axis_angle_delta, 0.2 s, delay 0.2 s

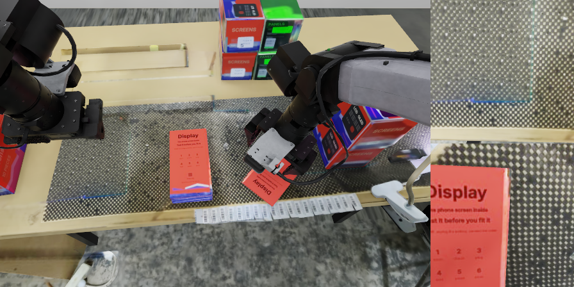R 319 -127 82, 0 23 -97, 67 73 17, 93. L 316 239 178, 25 2 -97, 6 -100 0, 93. Camera 52 5 555, 54 -3 -84, -3 -100 2

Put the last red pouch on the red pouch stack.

right position: -0.6 0.0 -0.5; rotation: 0.39 0.92 0.10 2.2; gripper: 9.4
left gripper: 9.4
